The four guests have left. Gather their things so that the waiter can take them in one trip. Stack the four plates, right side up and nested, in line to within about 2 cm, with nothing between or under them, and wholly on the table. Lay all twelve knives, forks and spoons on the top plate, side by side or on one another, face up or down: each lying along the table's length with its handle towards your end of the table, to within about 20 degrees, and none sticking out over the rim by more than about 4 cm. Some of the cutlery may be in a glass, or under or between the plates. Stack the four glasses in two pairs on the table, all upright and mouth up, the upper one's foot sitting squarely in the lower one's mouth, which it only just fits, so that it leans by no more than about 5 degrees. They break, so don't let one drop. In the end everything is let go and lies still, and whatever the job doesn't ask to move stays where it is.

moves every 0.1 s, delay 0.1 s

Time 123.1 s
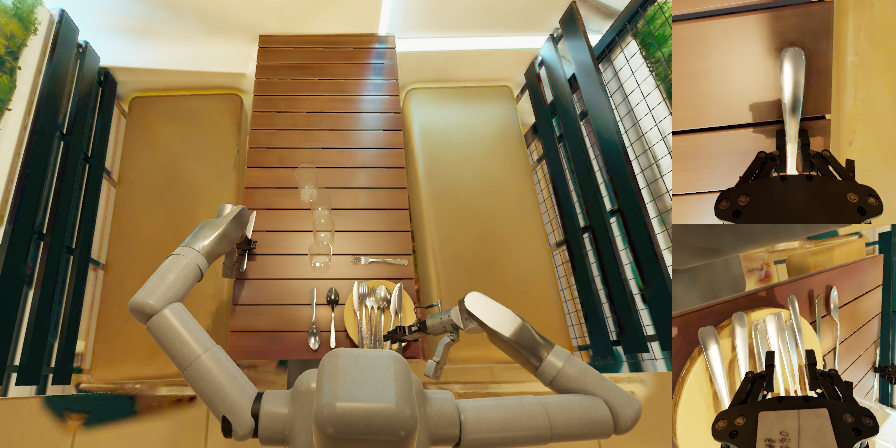C567 R539780282430569483429431515026e637708241 L425803358501600500401501511011e405700292

L498469501
L497480502
L497494501
L497500499
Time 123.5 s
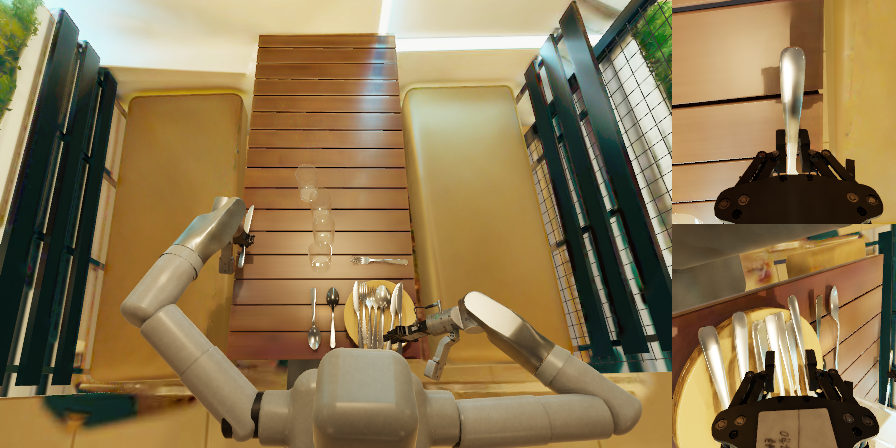C567 R539780282430569483429431515026e637708241 L425795359501600500401501511011e404696290

L497500499
L498500499
L498500499
L498500500
L497500500
L497500500
L498500500
L498500500
L498500500
L498500500
L498500500
L498500500
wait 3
R501501510503493498514 L506493493
R501503520506486495514 L514485486
R500504528507484494508 L521481483
